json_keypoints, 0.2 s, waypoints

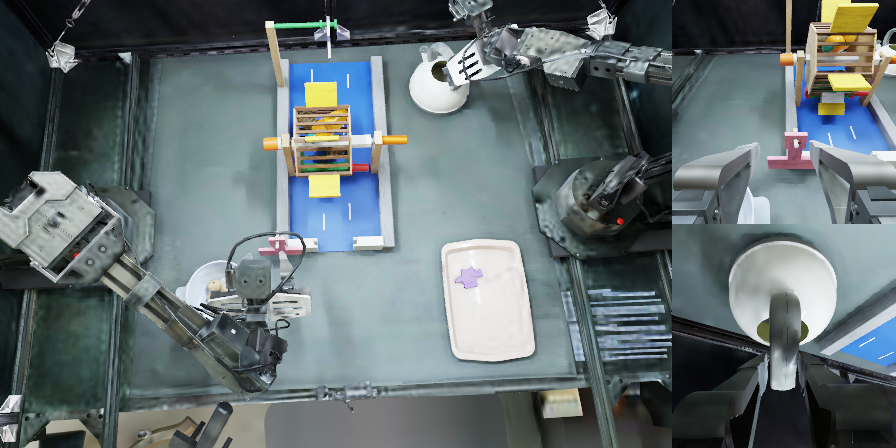R 272 -232 120, 50 28 -82, -48 88 0, 22. L -96 138 148, 90 -2 -44, -2 -100 -1, 45. Camera -316 27 970, 32 -1 -95, -6 -100 -1
{"right": {"points": [212.4, -265.1, 218.6, 281.8, -250.3, 119.6, 261.9, -213.8, 119.8]}, "left": {"points": [-203.6, 140.7, 201.0, -96.9, 106.2, 147.5, -95.3, 170.7, 147.9]}}

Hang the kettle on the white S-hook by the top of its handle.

{"right": {"points": [213.4, -264.3, 248.3, 277.4, -239.8, 149.3, 267.8, -222.3, 149.4]}, "left": {"points": [-203.5, 140.8, 201.0, -96.7, 105.6, 147.6, -95.1, 171.6, 148.1]}}
